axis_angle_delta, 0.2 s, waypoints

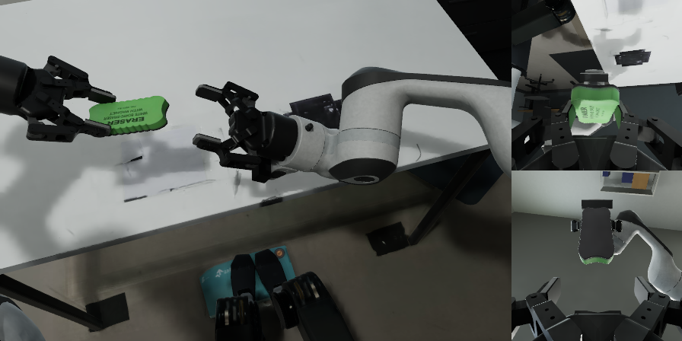R 613 74 271, 18 86 48, -98 21 -2, 85. L 646 217 277, -17 -84 -51, 98 -20 2, 47. Camera 209 86 769, 50 -12 -86, -24 -97 0

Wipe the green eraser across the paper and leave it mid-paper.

right position: -0.2 0.0 0.5; rotation: 0.70 0.72 0.01 1.4; gripper: 8.5
left position: -0.7 -0.4 1.6; rotation: -0.50 0.84 -0.20 1.2; gripper: 0.8
